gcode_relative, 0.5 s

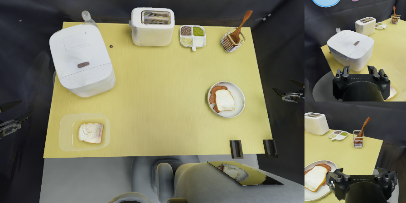R 414 -457 165, 73 32 -60, 41 -91 1, 102. L 271 577 306, 66 -40 -64, -56 -83 -6, 55. Camera 147 197 846, 26 -6 -96, -2 -100 6

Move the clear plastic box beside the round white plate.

T2 G91 G1 X-47.7 Y-28.8 Z-43.3 A6.3 B4.4 C-10.4 S50.2
